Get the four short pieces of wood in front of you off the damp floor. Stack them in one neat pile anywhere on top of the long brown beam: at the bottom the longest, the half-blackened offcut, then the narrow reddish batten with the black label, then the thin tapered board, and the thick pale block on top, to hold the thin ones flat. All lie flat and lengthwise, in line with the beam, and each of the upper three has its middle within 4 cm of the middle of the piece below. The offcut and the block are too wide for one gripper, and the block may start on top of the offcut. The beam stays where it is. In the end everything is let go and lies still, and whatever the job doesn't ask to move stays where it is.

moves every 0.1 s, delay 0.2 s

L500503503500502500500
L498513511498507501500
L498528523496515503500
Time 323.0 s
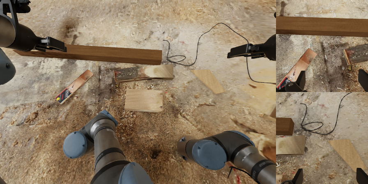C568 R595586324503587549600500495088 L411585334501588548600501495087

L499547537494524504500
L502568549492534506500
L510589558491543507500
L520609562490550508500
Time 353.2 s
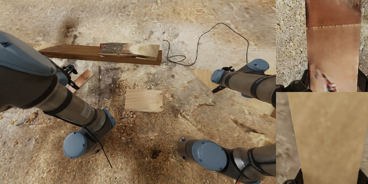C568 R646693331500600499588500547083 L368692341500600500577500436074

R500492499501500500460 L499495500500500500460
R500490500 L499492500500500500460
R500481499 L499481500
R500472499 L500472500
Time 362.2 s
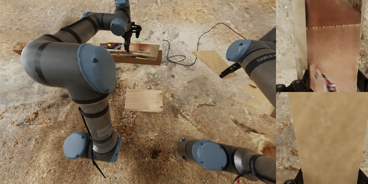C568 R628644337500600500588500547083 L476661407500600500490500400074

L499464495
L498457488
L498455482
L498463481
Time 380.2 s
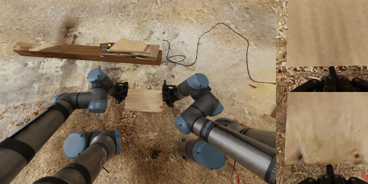C568 R539678305474596502506500600000 L470678310526597498493500400000

R497500501 L503500500
R497499501 L503499499
R497498501 L502499500
R498498501 L502498500
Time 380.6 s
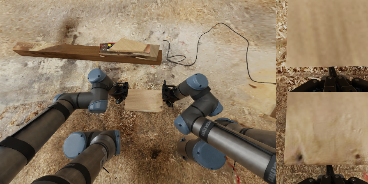C568 R539679305474597501506500600000 L470679310526597498493500400000

R497497501 L502498500
R497497501 L502498500
R497497501 L502497500
R497497502 L502497501
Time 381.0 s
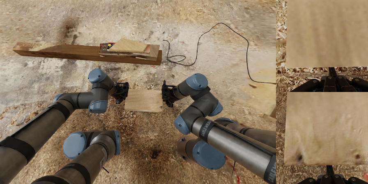C568 R539679305474597501507500600000 L470679310525597498493500400000

R497497502 L502498501
R497497502 L502498501
R497497502 L502498501
R497497502 L502498501
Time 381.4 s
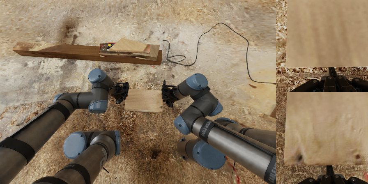C568 R539679305475597501507501600000 L470678310525597498493500400000

R497497502 L502499501
R497497502 L501499501
R497497502 L501499501
R496497502 L502499501
R496497502 L502499501
R496496502 L502498501
R495496503 L502498501
R495495503 L503497501
R495493503 L503495501
R495491503 L503493501
R495489502 L503491501
R495485502 L503488501
R495482502 L503485501
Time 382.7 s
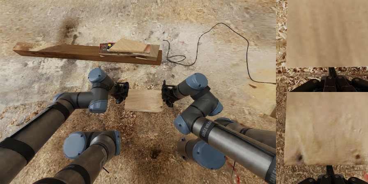C568 R539678305475597501507501600000 L470678310525597498493499400000

R495480502 L503482500
R495478503 L502481500
R495480503 L502482500
R495481503 L503484500
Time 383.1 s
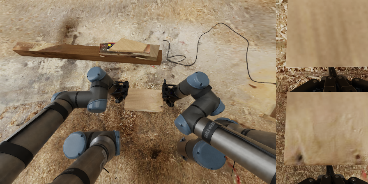C568 R539675305475597501507501600000 L470675310525597498493499400000

R495486503 L503488501
R495489502 L503492501
R495492502 L503495501
R496494502 L503496501
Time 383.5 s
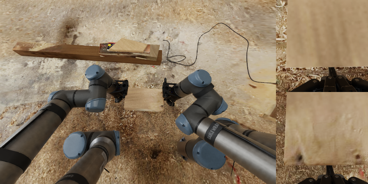C568 R539672305475597501507501600000 L470671310525597498493499400000

R496495502 L503497501
R496495502 L503498500
R496496502 L503498500
R496496502 L503498500
R495495504 L502497502
R494494506 L502496504
R493491510 L500493509
R492489515 L499491514
R492489515 L499491514
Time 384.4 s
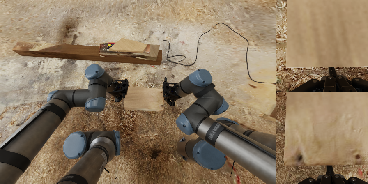C568 R539671305475597501507501600000 L470670310525597498493500400000

R491487517 L499490516
R491487518 L498489517
R491488516 L499490515
R490487517 L498489516
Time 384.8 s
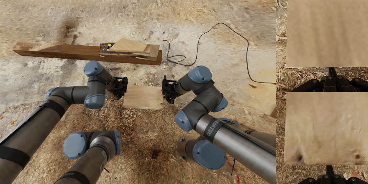C568 R538669309475597501507500600000 L469668314525597498493500400000

R490486518 L498489517
R491487516 L498490515
R490487517 L498489517
R490486518 L498489518
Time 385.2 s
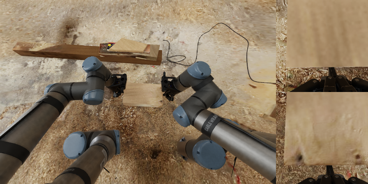C568 R537666313475597501507500600000 L468666317525597498493500400000

R491488516 L499490516
R490487518 L498489517
R490486519 L498488518
R491487517 L498490515
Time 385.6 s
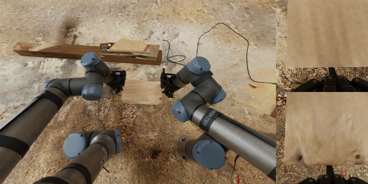C568 R536664316475597501507500600000 L467664321525597498493500400000

R490487517 L498489517
R490486518 L498489517
R491488516 L499490515
R490487517 L498489517
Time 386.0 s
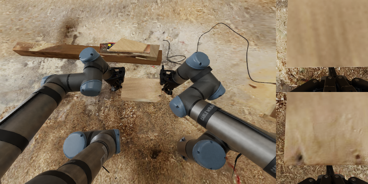C568 R535662320475597501507500600000 L466661325525597498493500400000

R490487518 L498488518
R491488516 L499490516
R490487517 L499489517
R490486518 L498489517
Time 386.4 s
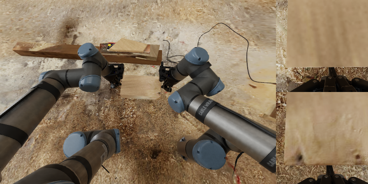C568 R534660323475597501507500600000 L465659329525597498493500400000

R490487516 L499490515
R490487517500501501500 L498489516
R490486518 L498488517
R490488516 L499490515
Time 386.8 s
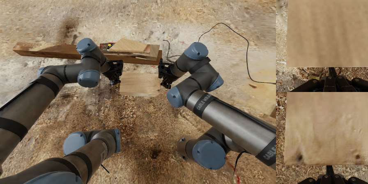C568 R533657328475597501507500600000 L464657333525597498493500400000

R490487518 L499489517
R490487519 L499489518
R491488517 L499490516
R490487518 L499489516
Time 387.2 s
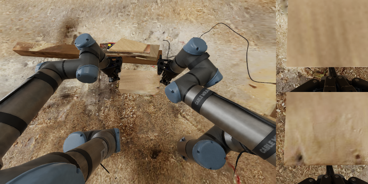C568 R531655331476597501508501600000 L463655337525597498493500400000

R490486518 L498488517
R491487516 L499490515
R490487517 L499489516
R490486518 L499489517500501499500
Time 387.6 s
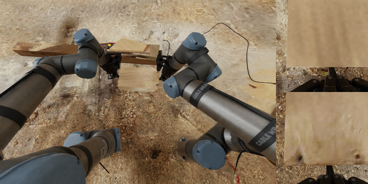C568 R530653335476597501508501600000 L461652341525597498493500400000

R491488516 L499490515
R490487517 L499489516
R490486518 L498488517
R490488516 L499490515
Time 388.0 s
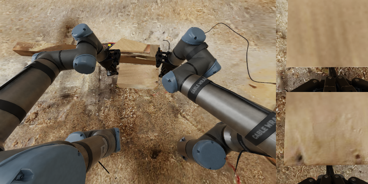C568 R529650339476597501508501600000 L460650344525597498493500400000

R490487517 L498489517
R490487518 L498489517
R490488516 L499490515
R490487517 L499489516
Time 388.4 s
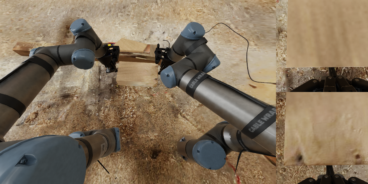C568 R528648342476597501508501600000 L459648348525597498493500400000

R490486518 L498488517
R490488516 L499490515
R490487517 L499489517
R490487518 L499489517
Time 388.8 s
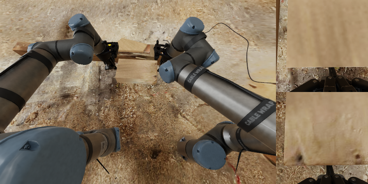C568 R527646347476597501508501600000 L458645352525597498493500400000

R490488515 L499490515
R490487516 L499489516
R490486517 L498488517
R490488516 L499490515
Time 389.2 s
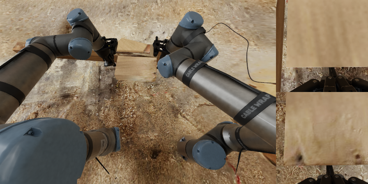C568 R526644350476597501508501600000 L457643356525597498493500400000

R490487517 L499489517
R490487518 L499489518
R490488516 L499490515
R490487517 L499489516
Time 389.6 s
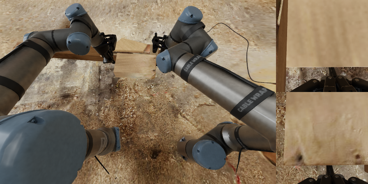C568 R525642354476597501508501600000 L456641359525597498493500400000

R489487517 L499488517501501499500
R490488515 L499490515
R490487516 L499489516
R490487517 L499489517
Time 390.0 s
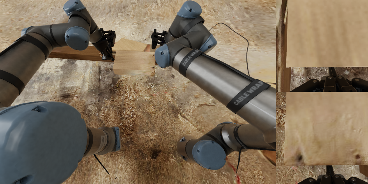C568 R524639357476597501508501600000 L455639363525597498493500400000

R490488516 L500490515
R490487517 L499489517
R490487518 L499489518
R490488516 L499490515
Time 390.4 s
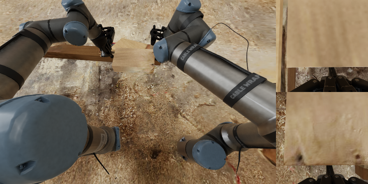C568 R523637361476597501508501600000 L454636367525597498492500400000

R490490517 L499491517
R489492519 L499493519
R489493521501501501500 L498494521
R488493522 L498494522
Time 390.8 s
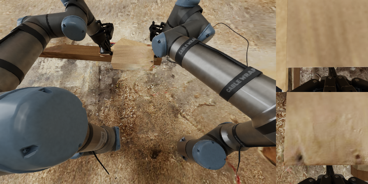C568 R521635365476597501508501600000 L453634371525597498492500400000

R488493523 L497495523
R488493524 L497495523
R489494519 L499496518
R489495519 L499497519
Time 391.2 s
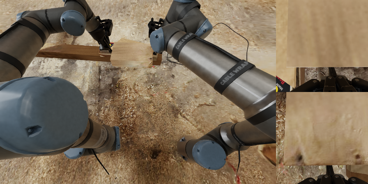C568 R520634370476597502509500600000 L451633377525597498492500400000

R489496520 L499497519
R489497521 L499498521500501499500
R488497523 L498498522
R488497524 L498498523
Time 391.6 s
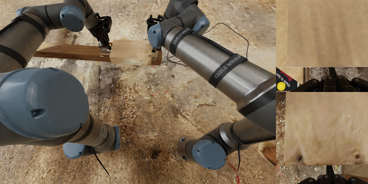C568 R518633375476597502509500600000 L450633381525597498492500400000

R488497524 L498499524
R488497524 L498499523
R487497524 L498499523
R487497524 L498499524
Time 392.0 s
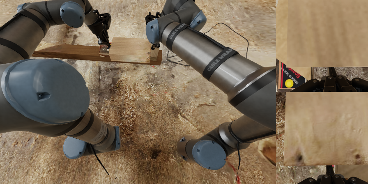C568 R517633381476597502510500600000 L448633387525597498492500400000

R487497524 L498499524
R487497524 L498499524
R487497524 L498498524
R487497524 L498498524
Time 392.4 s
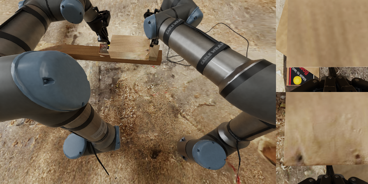C568 R516633385476597502510500600000 L447633392525597498492500400000

R487497523 L498498523
R487498523 L498500523
R487499523 L498501523500501499500
R487500523 L498502524
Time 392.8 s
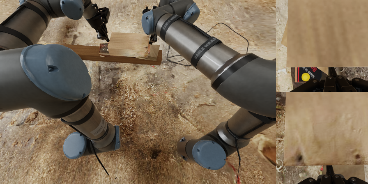C568 R514633392476597502510500600000 L445633398525597498492500400000

R486501523 L498502524
R486501523 L498502524
R486501523 L498503523
R487501521 L498502522
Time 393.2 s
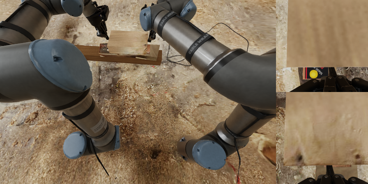C568 R512634397476597502510500600000 L444633403525597498491500400000

R488504517 L500505517
R490506513 L501507513
R492507508 L502508508
R493507505 L503508505
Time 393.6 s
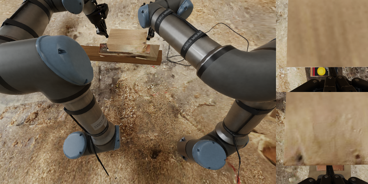C568 R511635402476597502510500600000 L442635409525597498491500400000

R494505503 L503507503
R495504502 L503506502
R495504501 L502505501
R496504501 L502504500
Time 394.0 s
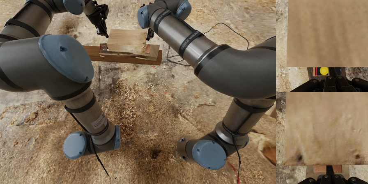C568 R510637403476597502509500600000 L442636410525597498491500400000

R497503501 L501503500
R498502501 L501502500
R499501500 L500501501
R501500500 L498500501
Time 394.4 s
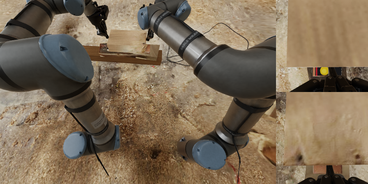C568 R510638403475597502509500600000 L442637410525597498491500400000

R505497499 L494497501
R509494499 L491494501
R512486499 L488486501
R513478498 L487479501
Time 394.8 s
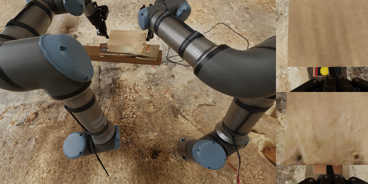C568 R510638403475597502509500600000 L441637410526597498491500400000

R510481499 L490481501
R506484500 L493485501
R504489500 L495490501
R502493500 L497494500
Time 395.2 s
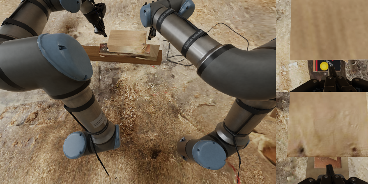C568 R513634403475597502509500600000 L439634410526597498491500400000

R501496500 L498496500
R500497500
hold
hold
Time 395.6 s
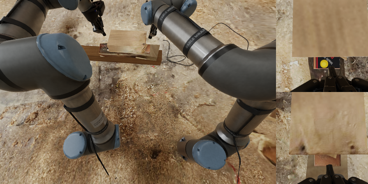C568 R514633403475597502509500600000 L438632410526597498491500400000

L501502500
L501502500
L501502500
L501502500
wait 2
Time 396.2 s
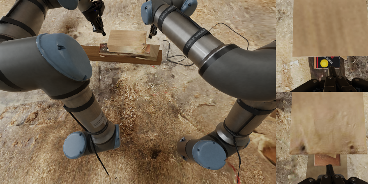C568 R514632403475597502509500600000 L438632410526597498491501400000

hold
R506490500499501500540 L494490501499501500540
R513480499499501500540 L488479501499501500540
R519469498499501500540 L481469502500501500540
R523461498500500500540 L476462502500500500540
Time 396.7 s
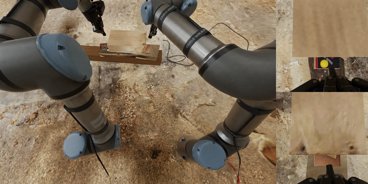C568 R514632403475597502509500600001 L438631410526597498490500400000

R525457498500500500540 L474459503500500500540
R526455498500500500540 L473457503500500500540
R524458498500500500540 L475460502500500500540
R522462498500500501540 L477463502500500500540
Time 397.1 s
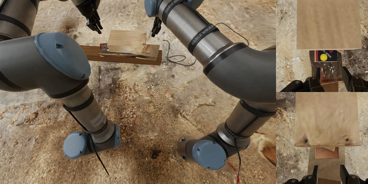C568 R520623402475597502510501600041 L432622411526597498490500400040

R518469498500500501532 L482471501500500500540
R514476498500500501516 L486477501500500500529
R510483499500500500508 L490484501500500500514
R507488499500500500507 L493489501500500500507
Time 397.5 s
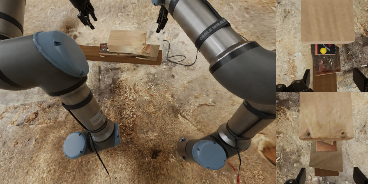C568 R524614402474597502510501600081 L427613411526597498490500400080

R505492499 L495493501
R503494500 L496496501
R502496500 L497498500
R502497500 L498499500
